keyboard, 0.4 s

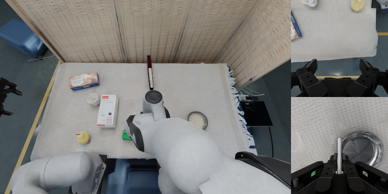R 31 797 192, -1 100 -6, 94 -1 -35, 8. L -583 551 210, 0 100 0, -6 0 -100, 85. Camera 884, 0 91 40, 100 -1 0

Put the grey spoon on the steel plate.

R> d34 s8 k3 l1 x8
